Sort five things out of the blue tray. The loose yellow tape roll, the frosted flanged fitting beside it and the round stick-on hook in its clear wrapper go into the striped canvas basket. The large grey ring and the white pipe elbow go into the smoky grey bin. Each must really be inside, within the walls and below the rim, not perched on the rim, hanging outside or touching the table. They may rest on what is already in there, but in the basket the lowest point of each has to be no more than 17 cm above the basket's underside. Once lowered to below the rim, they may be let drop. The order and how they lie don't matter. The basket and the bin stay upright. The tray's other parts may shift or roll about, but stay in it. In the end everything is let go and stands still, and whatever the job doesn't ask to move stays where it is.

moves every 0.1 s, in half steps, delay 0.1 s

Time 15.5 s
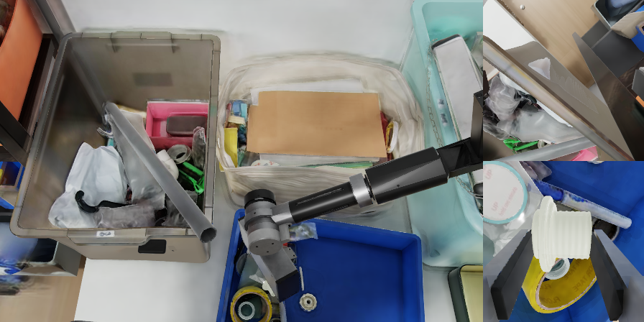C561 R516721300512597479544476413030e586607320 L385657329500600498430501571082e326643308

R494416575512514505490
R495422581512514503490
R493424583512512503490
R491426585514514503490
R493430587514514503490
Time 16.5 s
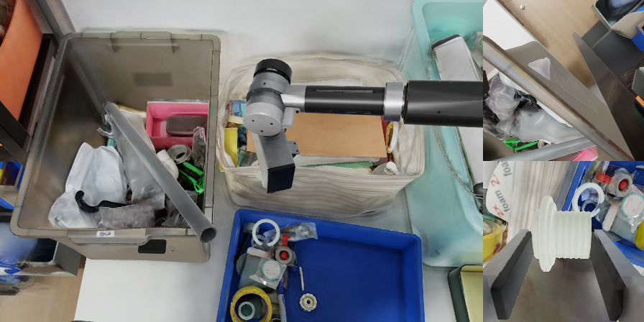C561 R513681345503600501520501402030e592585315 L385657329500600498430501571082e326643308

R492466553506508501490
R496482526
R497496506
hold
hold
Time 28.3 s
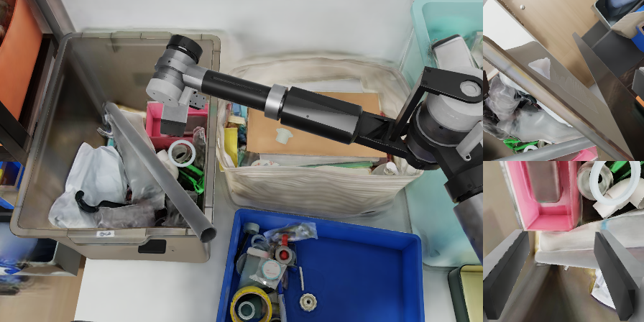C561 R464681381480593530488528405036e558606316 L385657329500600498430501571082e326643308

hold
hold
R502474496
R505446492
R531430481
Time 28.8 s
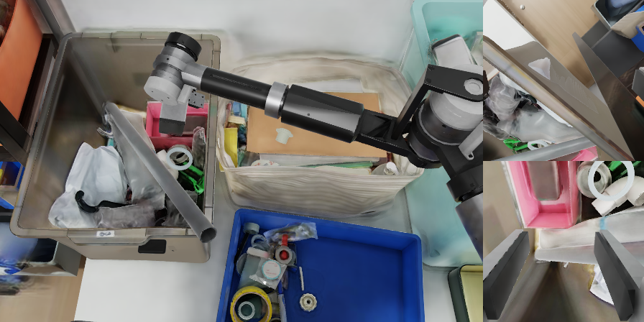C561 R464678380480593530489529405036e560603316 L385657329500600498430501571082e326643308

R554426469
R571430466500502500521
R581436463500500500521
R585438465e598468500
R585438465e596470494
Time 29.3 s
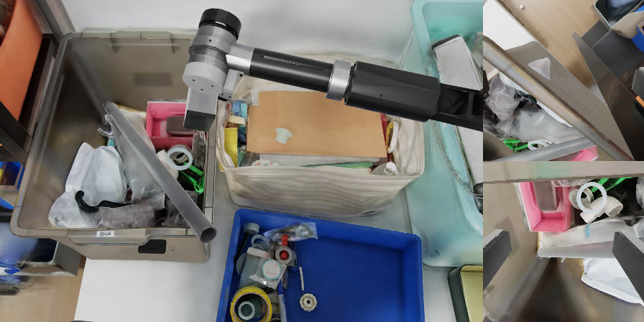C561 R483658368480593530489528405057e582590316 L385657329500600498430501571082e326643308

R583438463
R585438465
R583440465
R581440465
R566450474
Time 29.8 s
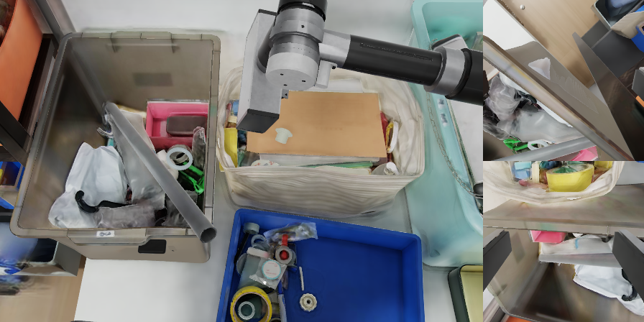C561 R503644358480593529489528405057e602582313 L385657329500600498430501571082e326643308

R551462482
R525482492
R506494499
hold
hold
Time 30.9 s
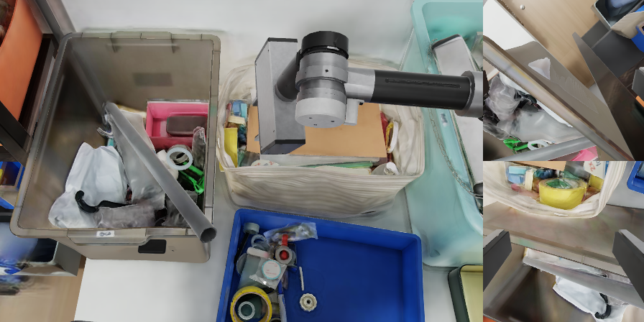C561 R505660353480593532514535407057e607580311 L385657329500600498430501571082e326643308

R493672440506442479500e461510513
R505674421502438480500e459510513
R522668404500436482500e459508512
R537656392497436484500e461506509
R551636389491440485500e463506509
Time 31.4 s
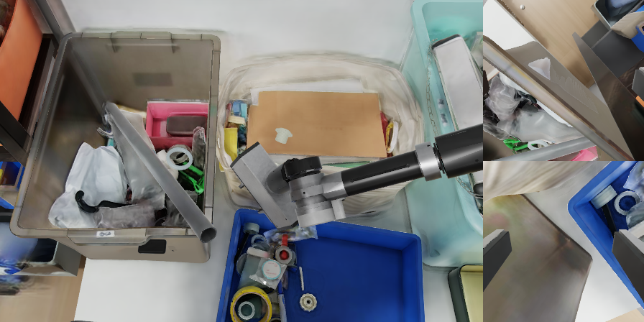C561 R506701333478595523565532431057e598582314 L385657329500600498430501571082e326643308

R557612393489448487500e466506507
R556586407491458491500e470504505
R548560430492468495500e478502504
R531532459494482497500e488500501
R513510485498494498500e494500501
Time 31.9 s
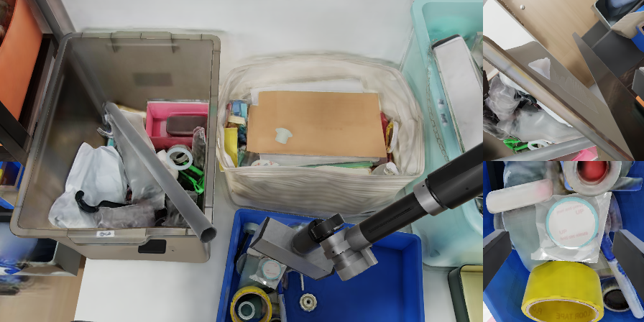C561 R519725309480598506590521461057e591583315 L385657329500600498430501571082e326643308

R502502498
hold
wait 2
R496508500
R492518503500500498500
R492522501500500496500
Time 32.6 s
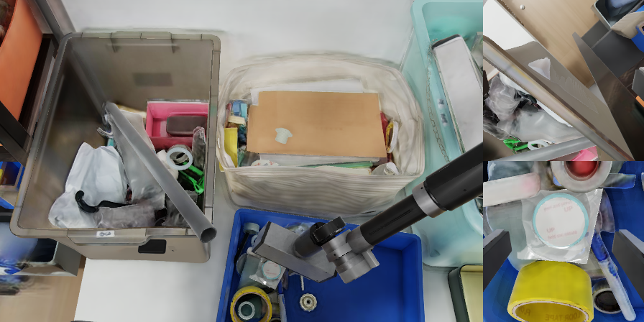C561 R519727308480598505591520463057e589585316 L385657329500600498430501571082e326643308

R492522501
R494522499500500496500
R496522498
R494524501e509540509
R496524500e517544511
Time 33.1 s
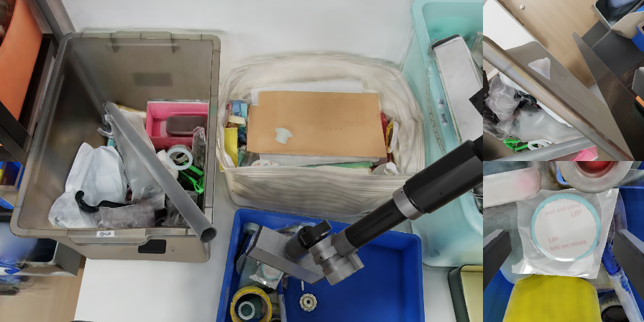C561 R518733308483598505591517463057e585590317 L385657329500600498430501571082e326643308

R496518498
R498512498
R500504500500500500473
R500500500500500500473
R500500500500500500487
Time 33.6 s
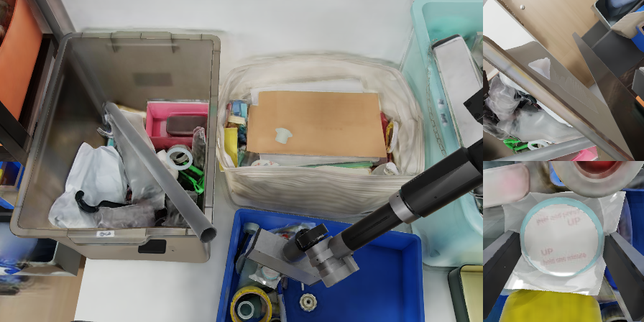C561 R517737308483598505591517463044e587594318 L385657329500600498430501571082e326643308

R500500500500500500487
R500500500500500500487
R502476500
R504452500
R505426512502508500490e525444484
R504408522502518500490e532430477
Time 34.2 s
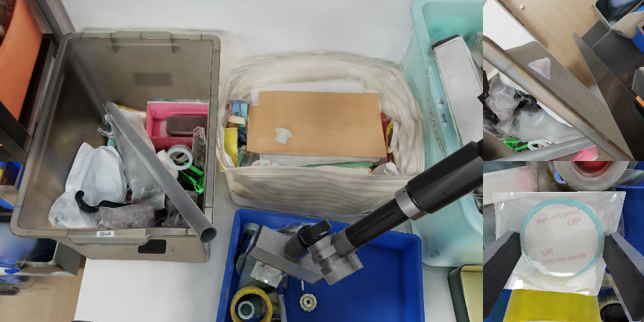C561 R518730308484599505591517462044e588589317 L385657329500600498430501571082e326643308

R499406538502520502490
R498408552502522500490
R497412560502524500490
R493416565504522502490
R494420569504522502490
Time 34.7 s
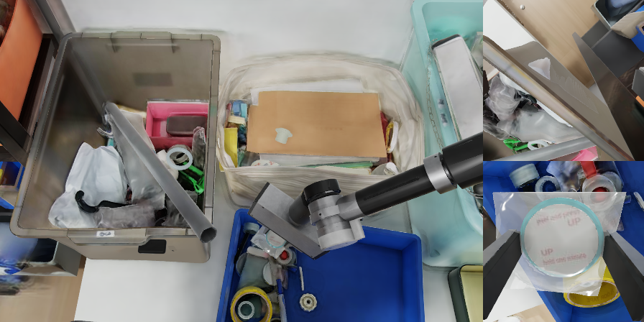C561 R518706320486599509581517444044e594572310 L385657329500600498430501571082e326643308

R494422571504522502490
R494426575502522502490
R492428577502524500490
R490432577502524500490e493480489
R490438577502522502490
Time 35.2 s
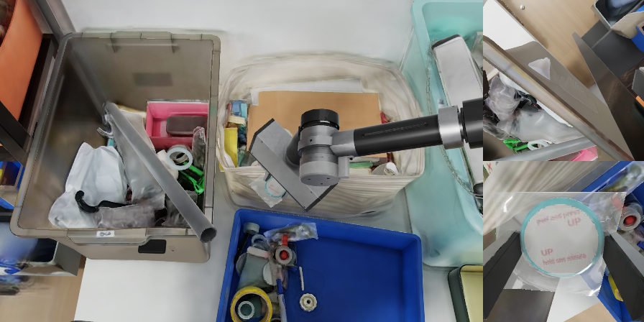C561 R517684342489598515565519426044e597564305 L385657329500600498430501571082e326643308

R493454565504516502490
R494468549502512500490
R498484522500506500490
R498496504
hold
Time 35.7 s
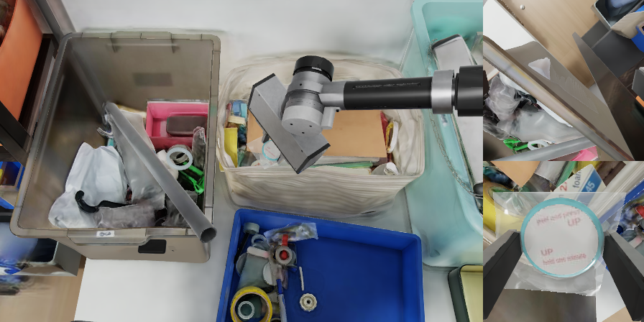C561 R516676353490598518557520421044e595564305 L385657329500600498430501571082e326643308

hold
hold
R510516525500510502490e503516510
R541556585502534504490e510554529
R586608635502556504490e520598546
R623646644502566502490e524622550
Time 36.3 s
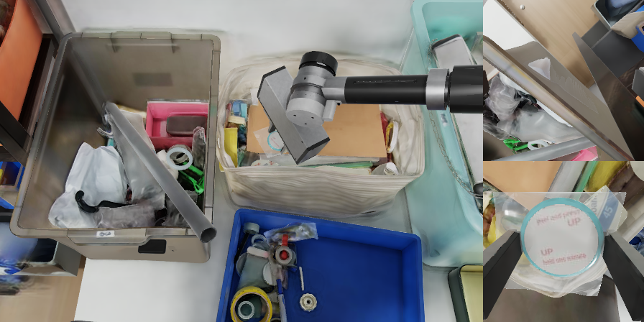C561 R522684366491597521542523412044e597570308 L385657329500600498430501571082e326643308

R632646615504560498490e521616538
R596602564502536496490e514578521
R538544521500512498490e505532508
R504508504
hold
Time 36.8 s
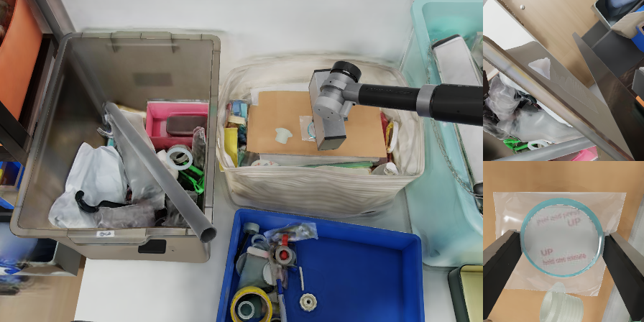C561 R545709387501597525509524403044e601591316 L385657329500600498430501571082e326643308

hold
hold
R500500500500502500519
R500500500500500500519
R500500500500500500505
hold
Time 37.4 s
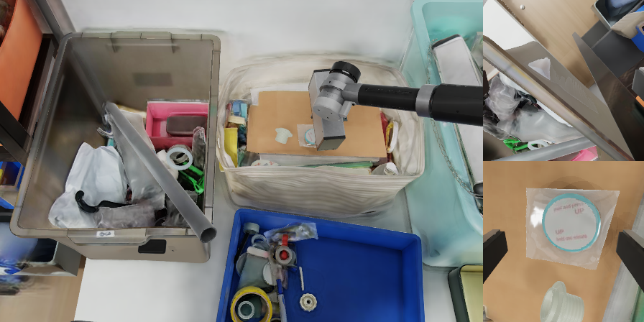C561 R545709387501597525509524403062e601590316 L385657329500600498430501571082e326643308

hold
hold
R500476496
R501450492
R490434471
R482426449
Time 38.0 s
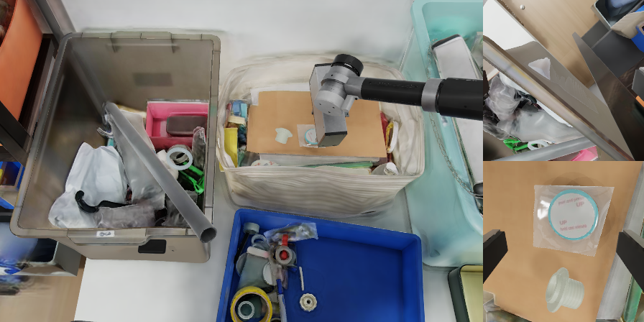C561 R544702385501597525509525403062e602586314 L385657329500600498430501571082e326643308

R474430434500498500472
R472436426500498500472
R471440420500500500493
R471440420
R471442422
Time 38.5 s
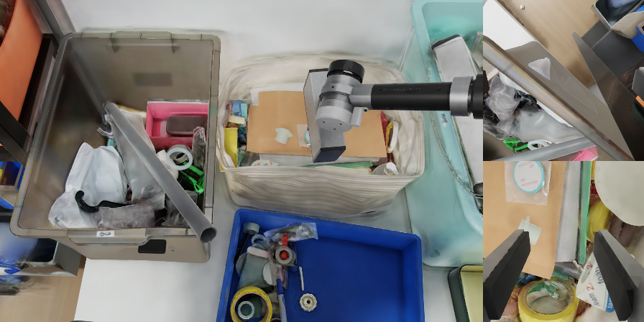C561 R537685365500597524508524403035e603569306 L385657329500600498430501571082e326643308

R471442422
R477454438
R482466455
R492482479
R500496496
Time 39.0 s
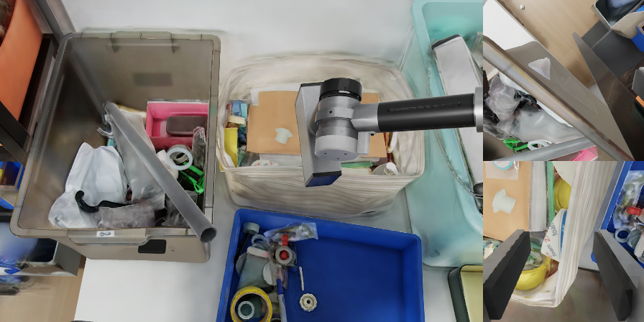C561 R531674348500597524509524403035e602557300 L385657329500600498430501571082e326643308

hold
hold
R496514494e495506506
R484552477500498496500e478524522
R465598447498492494500e455550542
R447630414496488496500e438572553
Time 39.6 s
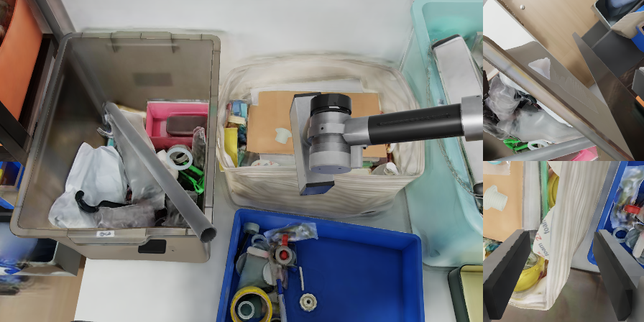C561 R528681345501597525510525404035e598561302 L385657329500600498430501571082e326643308

R434644383492486499500e426588556
R426640356490482503500e420598551
R422624338489482509500e423598541
R430598339485482511500e430590528
R446568364487484509500e445572519
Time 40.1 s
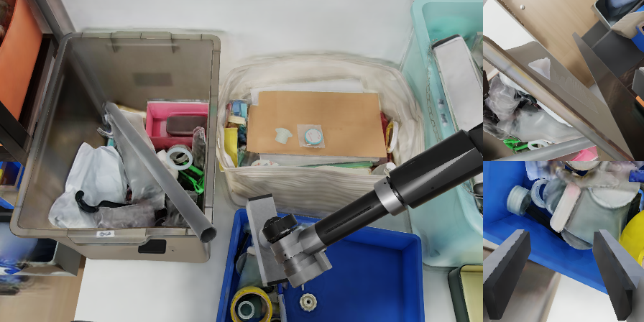C561 R507717306493598516524517404035e579584315 L385657329500600498430501571082e326643308

R467536414491492507500e467544509
R487512465496498502500e488516503
R499502494
hold
hold
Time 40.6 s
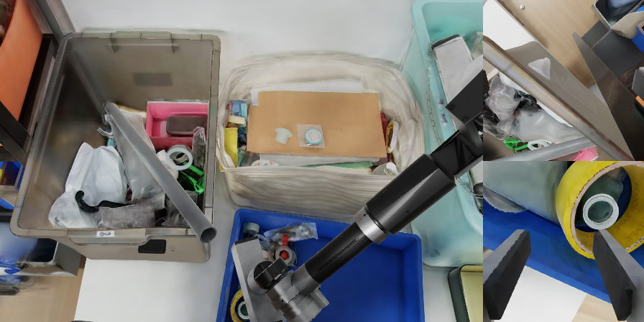C561 R503722295490599512527514405035e573593317 L385657329500600498430501571082e326643308

hold
R502512504
R502522506498500500500
R502526504e521548510
R500526504e525556512
R498528498
R498528500498498500500
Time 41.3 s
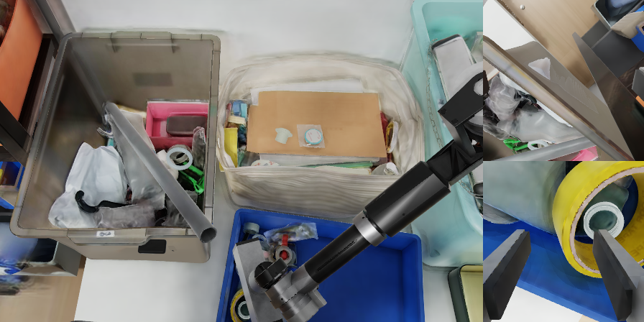C561 R503728296490599511527514405035e576601319 L385657329500600498430501571082e326643308

R498526502e514544505
R498526502e518552504
R498520498
R498512498
R500506500500500500465
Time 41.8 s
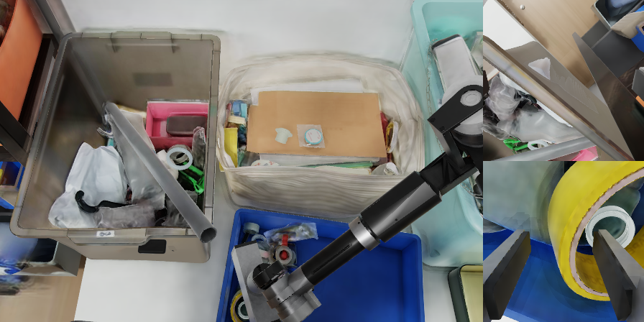C561 R502734296490599510527513405035e578610320 L385657329500600498430501571082e326643308

R500502500500500500465e510516501
R500500500500500500491e510514501
R500500498498502500493
R500500500498500500493
R500500502500500500493
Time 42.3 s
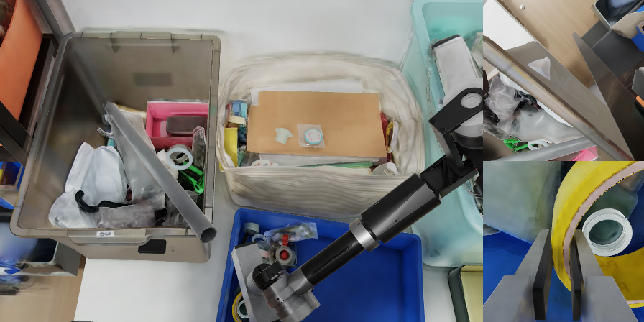C561 R503735296490599510527512405008e579612320 L385657329500600498430501571082e326643308

R500476504
R499450506
R502426522
R509410533500504500493e540440495
R521414556502510500493e553442491
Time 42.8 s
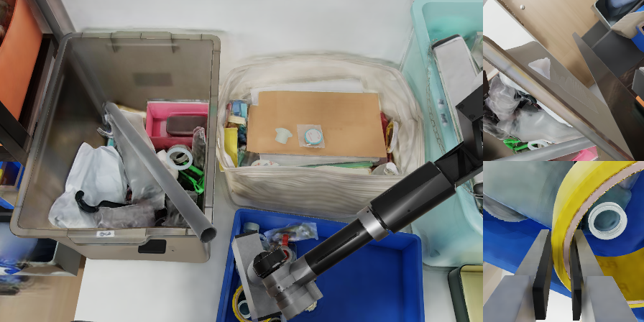C561 R503723299490599510526512404008e582603319 L385657329500600498430501571082e326643308

R530424570502510500493
R535430577502510500493
R535434581500510500493
R537438581500510498493
R535438581502510500493
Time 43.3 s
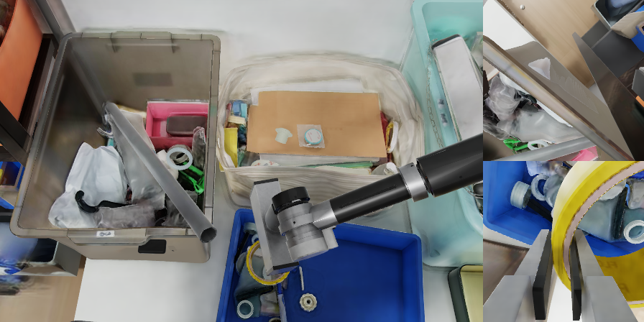C561 R512704318493599511519512403008e597589316 L385657329500600498430501571082e326643308

R533440584502510500493
R535440583500510500493e531464481
R531440584500510500493e525468484
R531440586502510498493
R529442584500510500493
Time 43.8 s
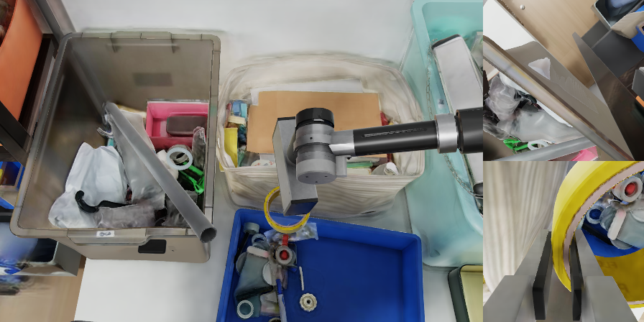C561 R522688340495599513510513401008e606581311 L385657329500600498430501571082e326643308

R529442584500510500493
R527442582500510500493
R523444580500510500493
R518456565500508500493
R514466549
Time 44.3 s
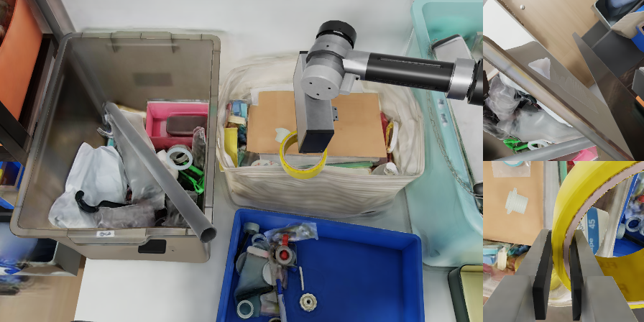C561 R530673363498599513501513401008e607578310 L385657329500600498430501571082e326643308

R506482524
R499496506
hold
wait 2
R514518519500502502493e508514503
R556568570500508504493e523554514
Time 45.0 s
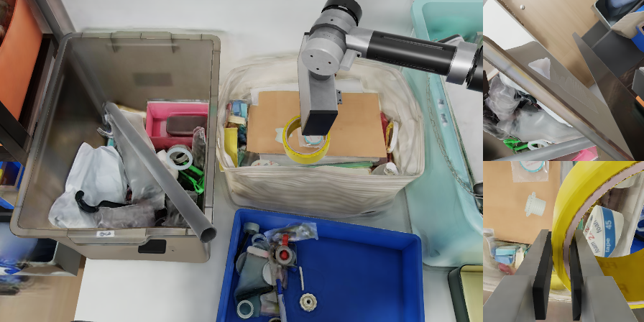C561 R531670368497599514500514401008e607581310 L385657329500600498430501571082e326643308

R612630609500512504493e538598521
R656672611500514498493e546620518
R666670582498512494493e539612509
R618620540498508494493e526574502
R549550510e510530499
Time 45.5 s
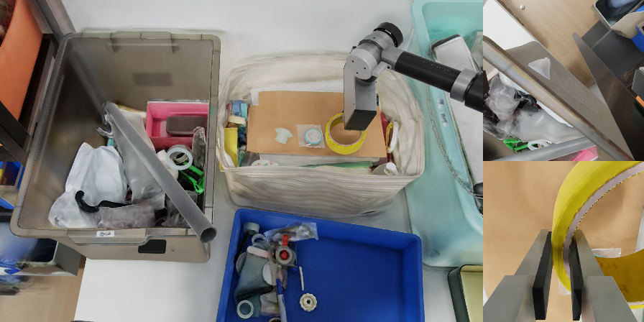C561 R564705392500599515492515401008e615602314 L385657329500600498430501571082e326643308

R506508499
hold
hold
hold
R500500500500500500529
R500500500500500500529
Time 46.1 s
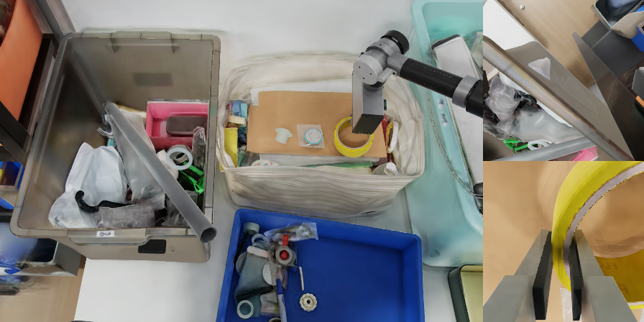C561 R568709393501599514491514401017e617605314 L385657329500600498430501571082e326643308

R500500500500500500510
hold
hold
hold
R500474498
R500448496
